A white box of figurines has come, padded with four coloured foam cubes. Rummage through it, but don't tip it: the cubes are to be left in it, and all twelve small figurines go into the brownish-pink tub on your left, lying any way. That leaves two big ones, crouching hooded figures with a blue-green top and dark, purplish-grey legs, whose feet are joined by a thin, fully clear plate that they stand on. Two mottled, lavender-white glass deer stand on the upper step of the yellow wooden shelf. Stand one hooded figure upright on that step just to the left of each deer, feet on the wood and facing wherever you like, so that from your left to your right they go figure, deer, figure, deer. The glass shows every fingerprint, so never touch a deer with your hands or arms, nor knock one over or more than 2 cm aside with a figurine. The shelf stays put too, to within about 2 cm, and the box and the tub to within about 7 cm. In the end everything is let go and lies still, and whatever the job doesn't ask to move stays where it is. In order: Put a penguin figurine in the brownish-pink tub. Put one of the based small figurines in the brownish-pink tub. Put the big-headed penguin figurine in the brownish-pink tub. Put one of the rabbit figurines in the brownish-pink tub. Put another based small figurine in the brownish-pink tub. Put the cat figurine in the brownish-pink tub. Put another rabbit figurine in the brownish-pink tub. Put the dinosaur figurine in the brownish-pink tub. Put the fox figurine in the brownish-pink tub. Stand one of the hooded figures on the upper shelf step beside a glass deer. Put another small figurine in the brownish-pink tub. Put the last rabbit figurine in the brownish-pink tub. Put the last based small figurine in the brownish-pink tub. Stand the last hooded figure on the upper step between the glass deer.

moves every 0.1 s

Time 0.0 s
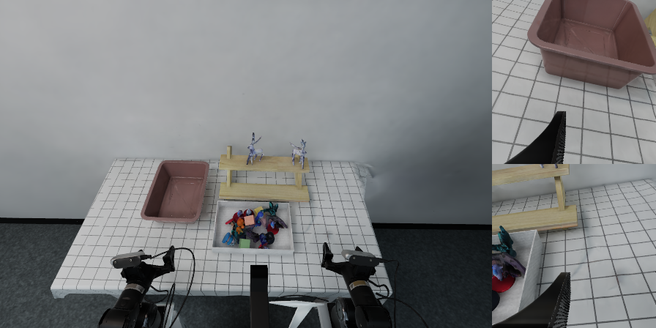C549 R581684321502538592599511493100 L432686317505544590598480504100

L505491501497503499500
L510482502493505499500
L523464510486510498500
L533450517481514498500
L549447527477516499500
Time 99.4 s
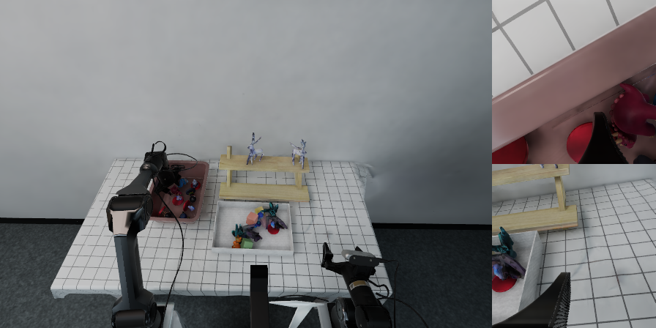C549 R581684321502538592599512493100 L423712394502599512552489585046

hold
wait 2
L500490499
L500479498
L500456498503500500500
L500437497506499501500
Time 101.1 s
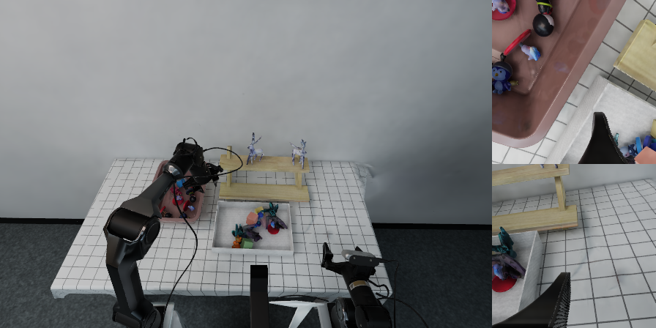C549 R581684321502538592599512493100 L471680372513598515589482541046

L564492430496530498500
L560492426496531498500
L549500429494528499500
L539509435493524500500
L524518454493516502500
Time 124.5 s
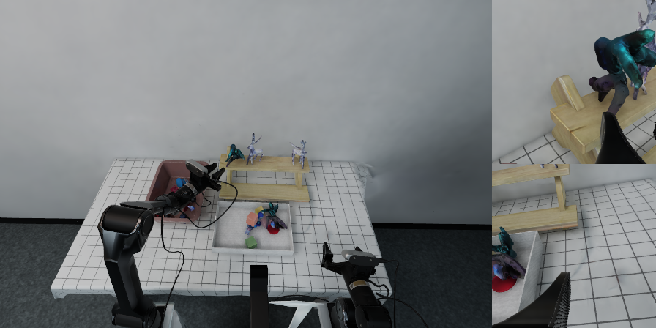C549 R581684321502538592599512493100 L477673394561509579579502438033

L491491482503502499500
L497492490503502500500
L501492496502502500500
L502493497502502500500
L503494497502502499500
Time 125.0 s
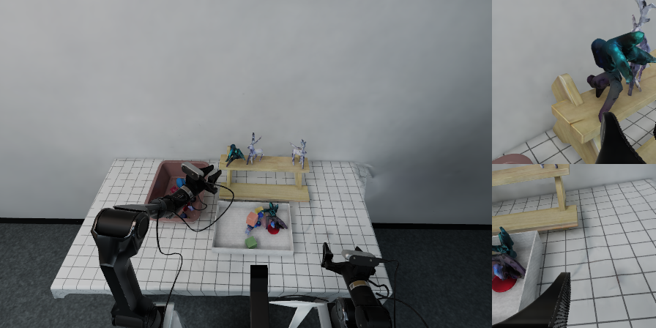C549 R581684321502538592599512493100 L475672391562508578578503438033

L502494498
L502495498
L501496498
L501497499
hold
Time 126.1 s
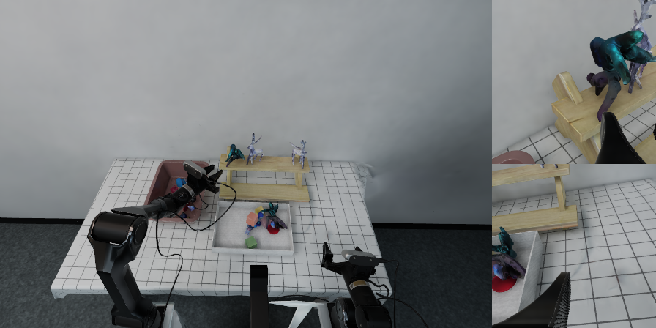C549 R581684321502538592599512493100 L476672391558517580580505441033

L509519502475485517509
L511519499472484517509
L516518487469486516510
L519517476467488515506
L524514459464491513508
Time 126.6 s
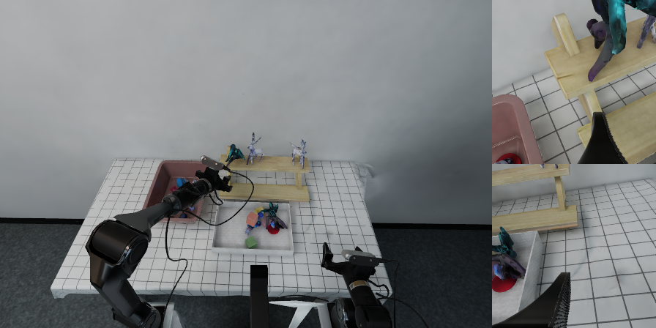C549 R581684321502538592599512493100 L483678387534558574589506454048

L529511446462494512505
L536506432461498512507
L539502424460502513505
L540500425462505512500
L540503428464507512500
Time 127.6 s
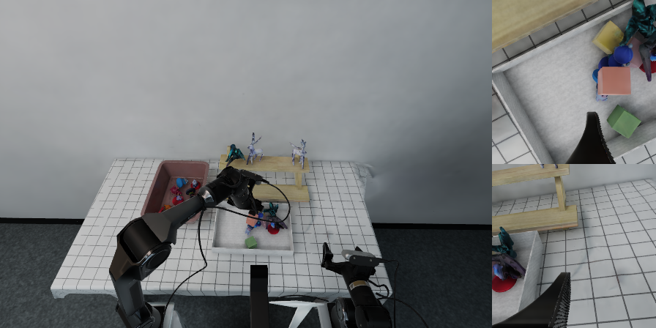C549 R581684321502538592599512493100 L505680351517597518587494451056

L502503495498501501500
L502503495497501501500
L502503495497501501500
L501503496
L501503497
L500502499
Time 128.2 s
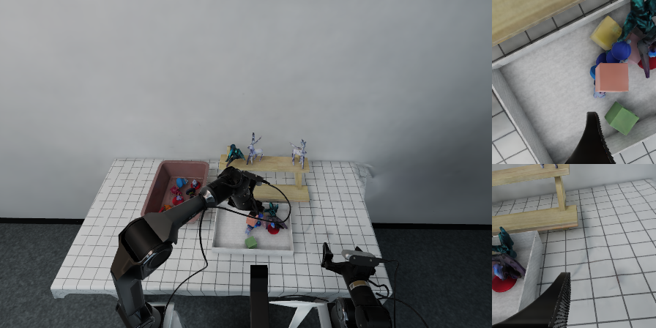C549 R581684321502538592599512493100 L505681350517597516587493451056

hold
hold
hold
L503510503498501500500
L505521506495501501500
L508537509491500501500
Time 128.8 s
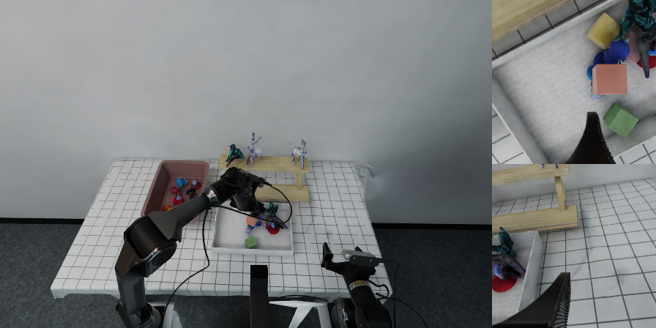C549 R581684321502538592599512493100 L507685351516598512586492449056

L509549511489500500500
L506544509492499500500
L506535507497499499500
L506524507
L505520505
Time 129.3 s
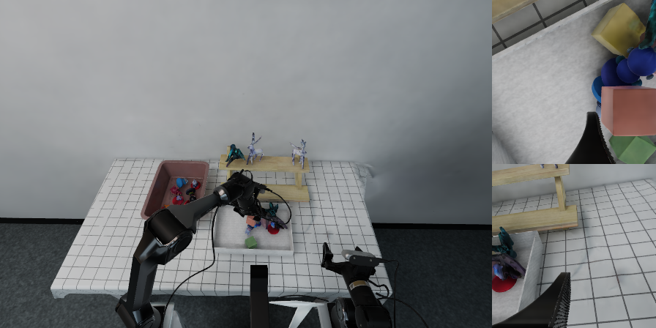C549 R581684321502538592599512493100 L509701353516599503586488451056

L503514503
L501508502
L501503501
hold
L500501501500500499460
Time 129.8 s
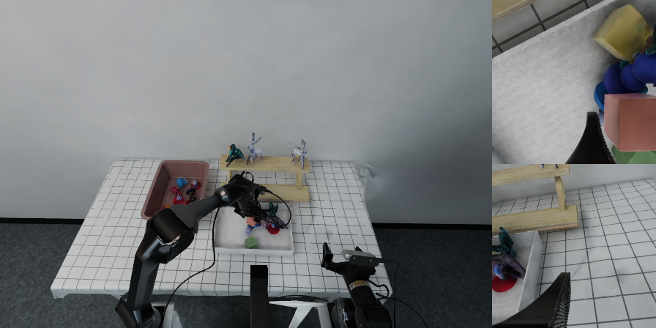C549 R581684321502538592599512493100 L510703353516599503586488451049

L500502501500500499460
L500501501500500500460
L499501501501500500468
L499501501500499500468
L499501501500499500468
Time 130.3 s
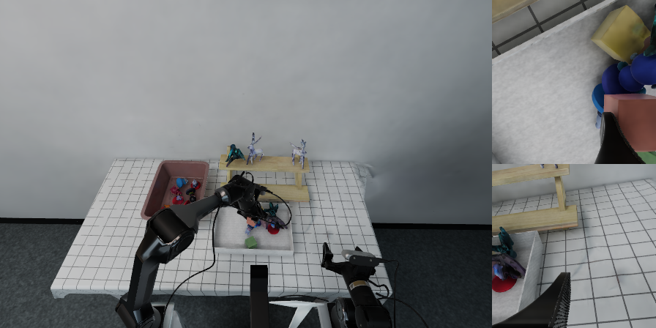C549 R581684321502538592599512493100 L510703354517599503586487451034

L499493500
L499486500
L499477500
L499469500
L498462499501500500490
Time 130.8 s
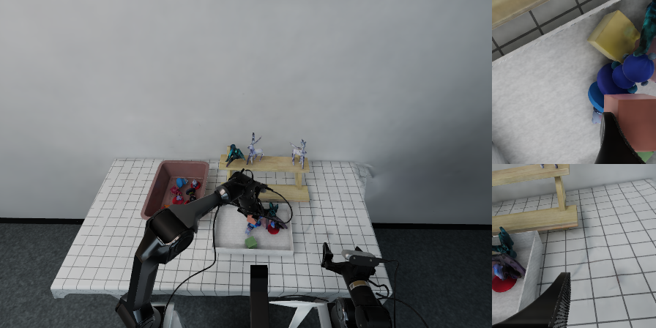C549 R581684321502538592599512493100 L511700354517599503586487451033

L498458499
L497462500502500499490
L497467499
L498477499
L498485500
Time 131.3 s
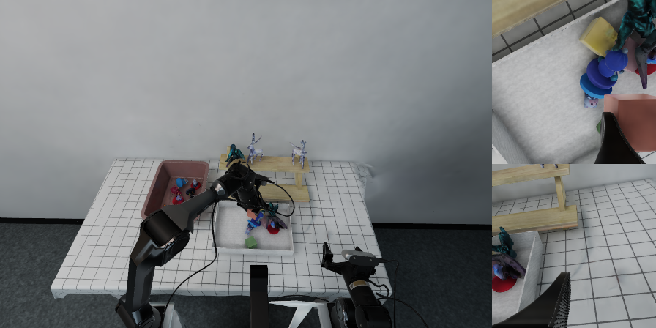C549 R581684321502538592599512493100 L510688353518598503586486451033

L498490500
L498492500
L498492500
L498492500
L499493500
L499495501
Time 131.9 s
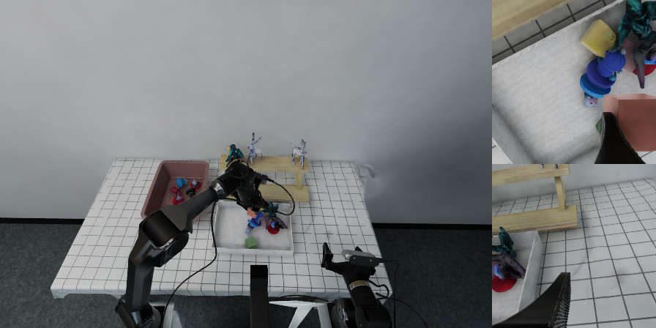C549 R581684321502538592599512493100 L510686354518598504586486451033

L500497500
hold
hold
hold
hold
L491505503501506502490
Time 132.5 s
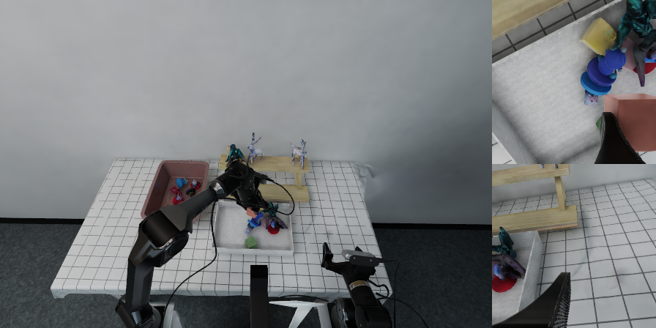C549 R581684321502538592599512493100 L510686353518598504586487451033

L483509506502511504490
L463519510503524510490
L447527515503533514490
L441535514502538515490
L441540512500538515490
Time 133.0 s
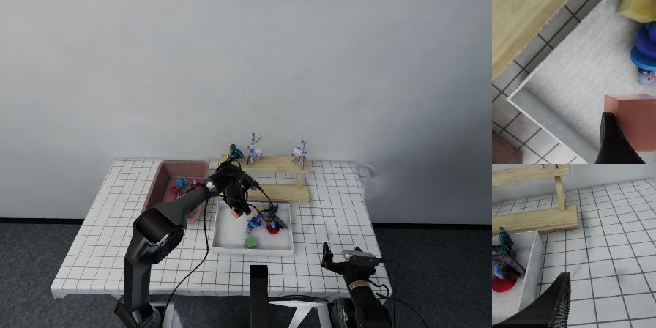C549 R581684321502538592599512493100 L493694357505600501564498423033

L462543507499526509490
L480544505499515505490
L494541503499506502490
L499538501499503501490
L499526500
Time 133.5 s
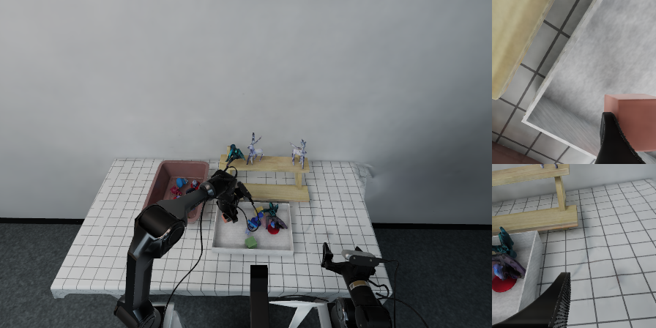C549 R581684321502538592599512493100 L486707358499600500549500413033

L499516500
L499510500499501500515
L498509499499501500515
L498509499499500501512
L498509499
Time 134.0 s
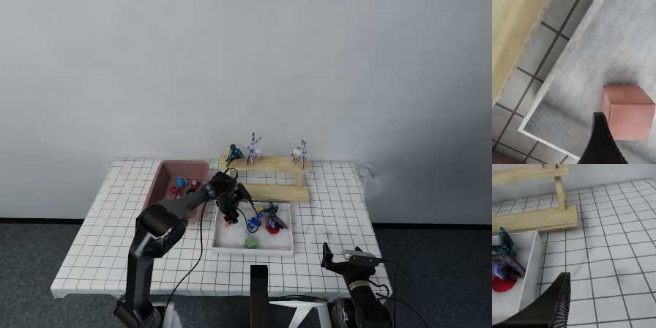C549 R581684321502538592599512493100 L486709358499600500549501413047

L499507499
L499505499
L499502500
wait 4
L500489500
L500478500
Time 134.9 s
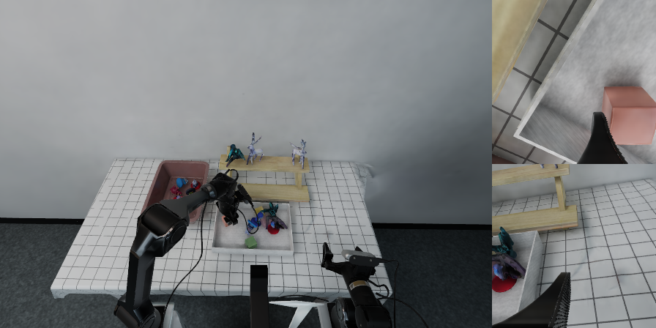C549 R581684321502538592599512493100 L485710358498600499549500413047

L501458500502500498500
L502441500505500496500
L517442496508496493506
L533451491509492490506
L553470483508488487510
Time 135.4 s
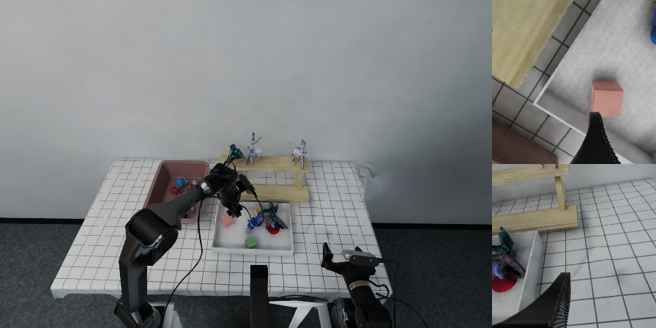C549 R581684321502538592599512493100 L491693358504600508553504415054

L566484478507485485507
L557497484506487486506
L543505490504490489500
L522505495501494494500
L510503498500496497500
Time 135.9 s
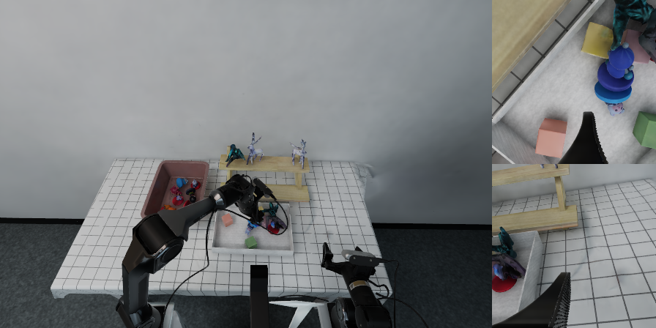C549 R581684321502538592599512493100 L508693353515598516564503423061

L504501499
L503500499
L503499498
L503499498
L503499498
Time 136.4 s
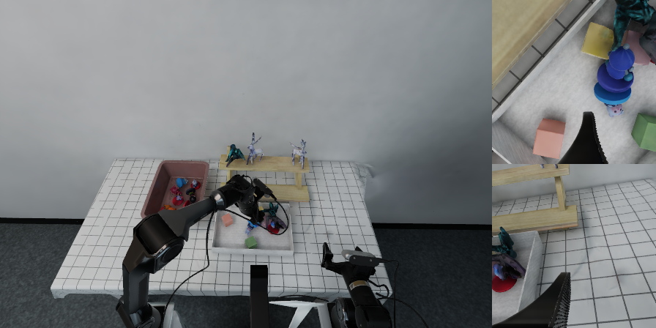C549 R581684321502538592599512493100 L509693353515597516565502424061

L502499499
hold
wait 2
L503507502498503501500
L506514504496506502500
L509529508492512504500
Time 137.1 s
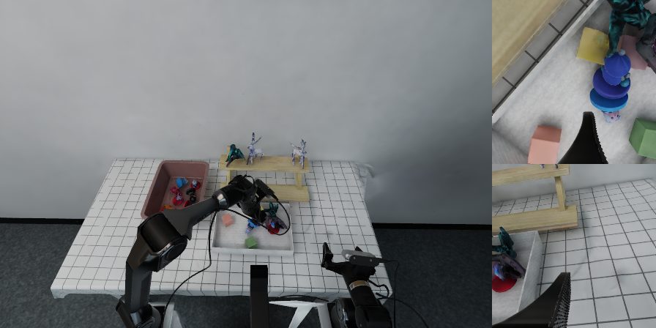C549 R581684321502538592599512493100 L511696353516598513562500422061

L510541510488516506500
L508544508489514505500
L504541504492510503500
L502531501496506502500
L502522502498503501500
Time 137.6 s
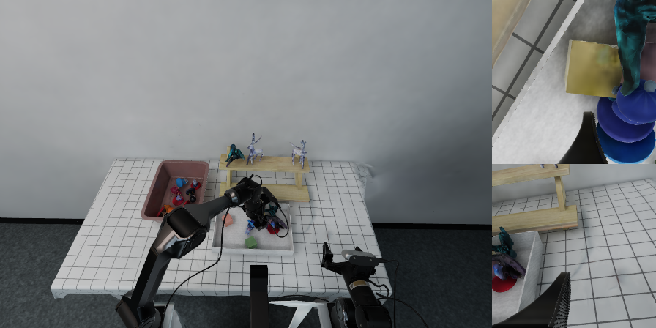C549 R581684321502538592599512493100 L514713355512599499551493414061

L503515504
L503513504
L503508504
L502503503
L501500502501501499460
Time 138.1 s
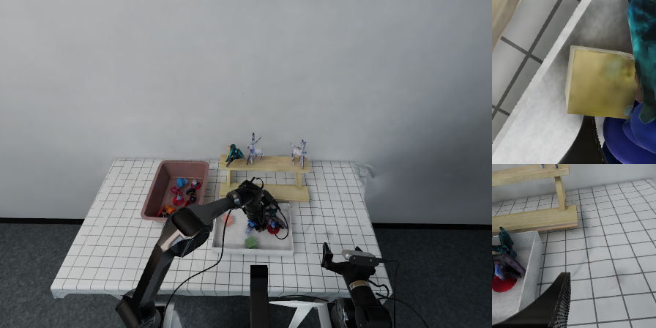C549 R581684321502538592599512493100 L514717355512599499551493414054

L501499502501501499460
L500499502501501499460
L500499501500501500460
L499499500500501500460
L499499501500500500460
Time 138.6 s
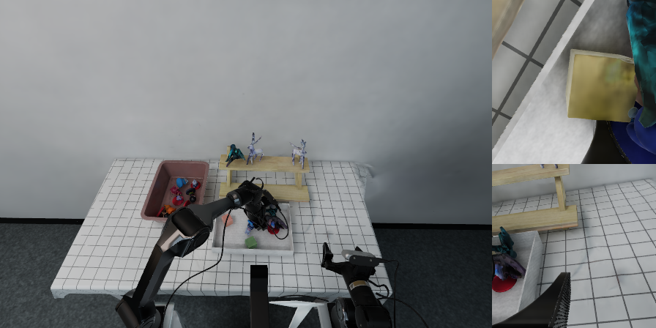C549 R581684321502538592599512493100 L515717356512599499550493414044

L498492501
L497484500
L496475500
L496467500
L496460501502500498490
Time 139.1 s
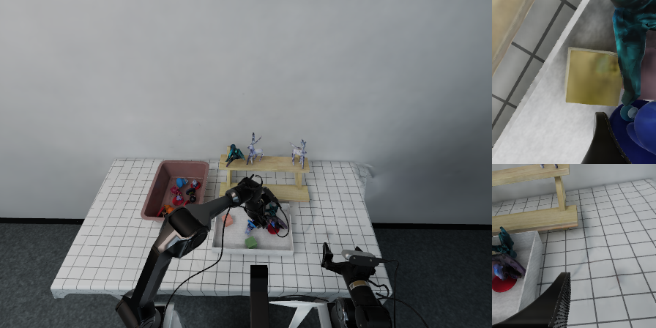C549 R581684321502538592599512493100 L515711355513599499550493413044

L496456500502500498490
L497451501504500496490
L497447500504500496490
L498454500504500496490
L498464500503499497490
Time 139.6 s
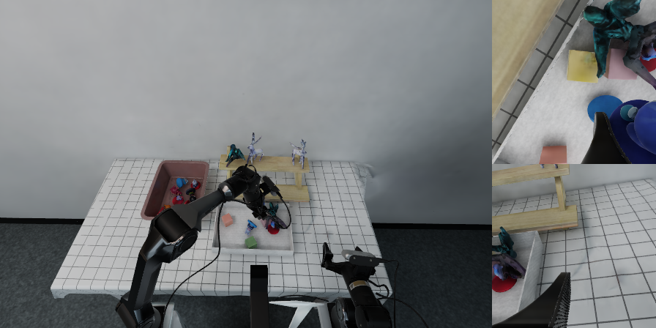C549 R581684321502538592599512493100 L514693356518598504549495413044

L498479500
L498489500
L498494500
L498495500
L498495500
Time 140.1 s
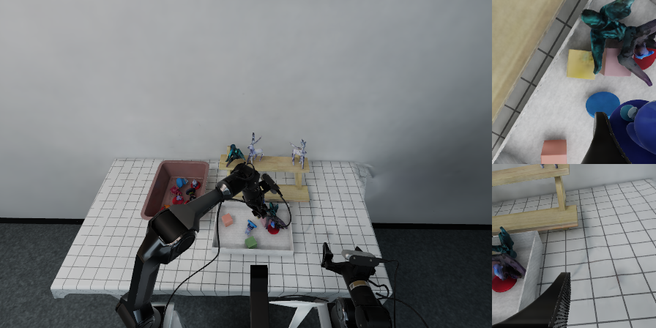C549 R581684321502538592599512493100 L514691356518598505549495413044

L498496500
L499496501
L500498501
hold
hold
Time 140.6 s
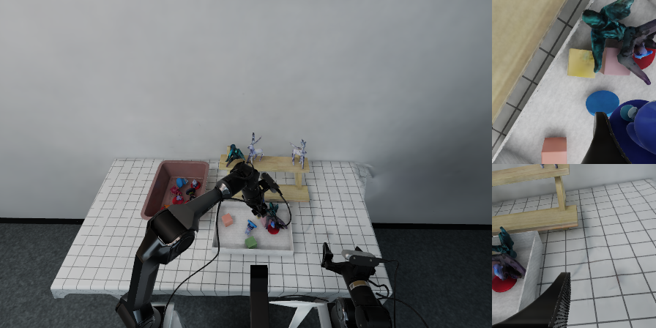C549 R581684321502538592599512493100 L514689356519598505549495413044

hold
L492498507501501500490
L485495513502502500490
L468489527505503501490
L455484536507505501490
L441483542509506503490
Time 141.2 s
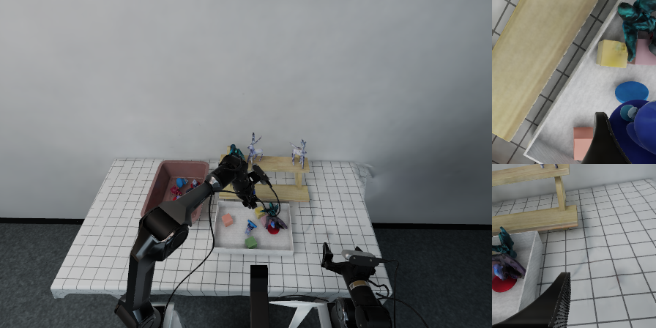C549 R581684321502538592599512493100 L503686365519598510548499412044

L432484545510507504490
L425489542509507506490
L421495538508508507490
L418502533507508508490
L417506529507508508490
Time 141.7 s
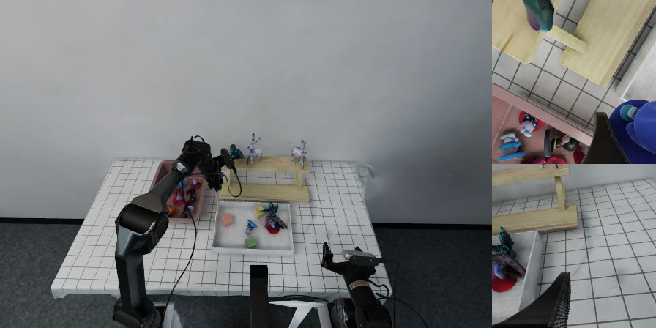C549 R581684321502538592599512493100 L472681381514597518541511409044

L416509525507508509490
L416511521507508509490
L414513515506508510490
L413513510506508511490
L418517504505508511490
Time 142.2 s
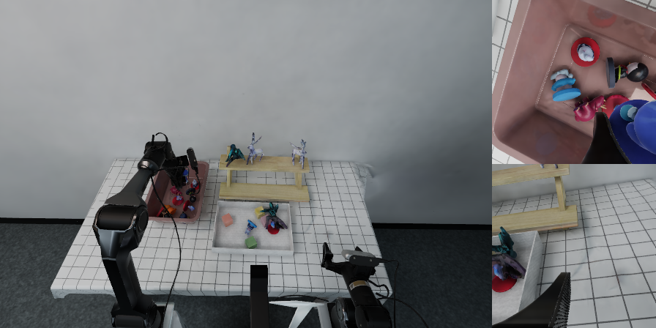C549 R581684321502538592599512493100 L436685387506597524531521407044

L423521501504508510490
L446535501503506507490
L465547502502504505490
L485552504501503503490
L495555504
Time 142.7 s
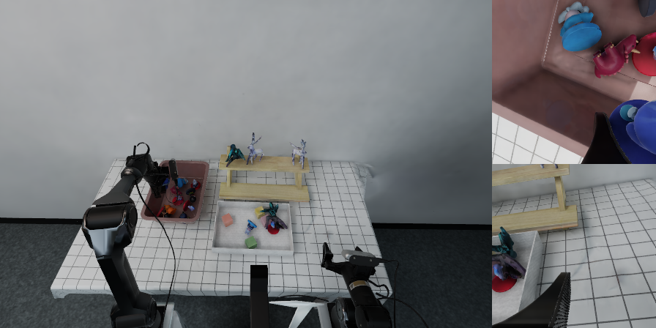C549 R581684321502538592599512493100 L417699387500596527525526407044

L499546503
L500537502
L501524501
L501515501
L502510500500501500515
